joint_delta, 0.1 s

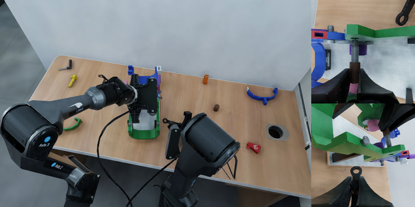R joints -40 93 -11 -89 -63 -49, 245 -95 66, 64 63 -43, 59 -4 81, 11. L joints -28 80 -43 12 28 44, 301 25 103, 49 -15 -86, -87 -20 -46, 14. Camera -178 -117 807, 56 11 -82, 20 -98 1

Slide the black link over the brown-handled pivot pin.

R500500500500500500489 L497504498493495506486
